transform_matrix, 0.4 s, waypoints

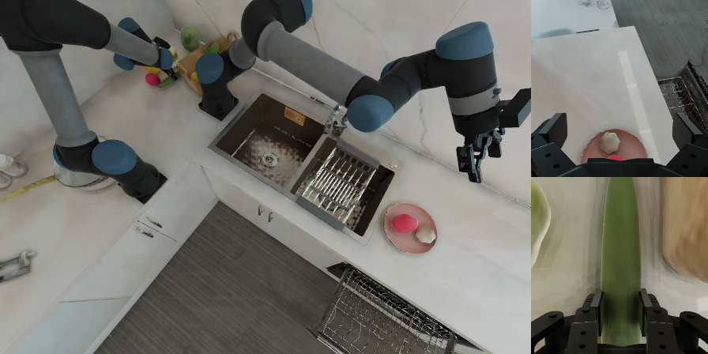R -297 248 33, 18 23 -96, 98 -14 16, 25. L 916 187 459, 72 -16 -68, -22 -98 0, 85. Camera 648 -296 947, -23 34 -91, 83 56 0
right matrix: 0.096 0.978 0.184 -0.297 0.964 -0.138 0.229 0.248 0.249 0.155 -0.956 0.033; gripper: 0.025
left matrix: 0.663 -0.216 0.717 0.916 -0.146 -0.976 -0.159 0.187 0.735 0.001 -0.678 0.459; gripper: 0.085

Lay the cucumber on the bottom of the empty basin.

right matrix: 0.090 0.980 0.180 -0.297 0.963 -0.132 0.233 0.248 0.252 0.152 -0.956 0.033; gripper: 0.000
left matrix: 0.656 -0.217 0.723 0.914 -0.145 -0.976 -0.162 0.191 0.740 0.001 -0.672 0.467
